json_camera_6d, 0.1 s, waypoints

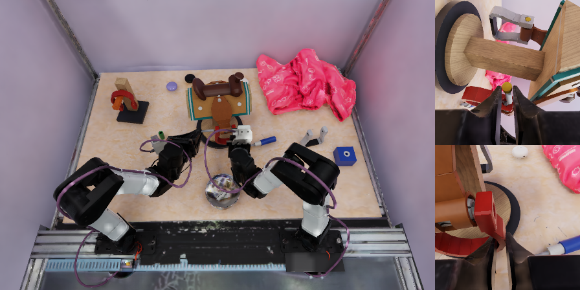R 69 -29 1008, -5 -80 59, 100 -4 2, 12. L -71 -43 970, 20 -71 67, -8 -70 -71, 11. Camera 951, -3 -49 -87
{"right": {"position": [0.069, -0.029, 1.008], "rotation": [-0.008, -0.594, -0.804, 0.999, -0.041, 0.021], "gripper": 0.012}, "left": {"position": [-0.071, -0.043, 0.970], "rotation": [-0.975, -0.090, 0.201, -0.083, -0.695, -0.714], "gripper": 0.011}}

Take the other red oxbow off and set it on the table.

{"right": {"position": [0.065, -0.030, 1.006], "rotation": [-0.011, -0.601, -0.799, 0.997, -0.066, 0.036], "gripper": 0.000}, "left": {"position": [-0.089, -0.038, 0.974], "rotation": [-0.977, -0.102, 0.186, -0.064, -0.694, -0.717], "gripper": 0.000}}
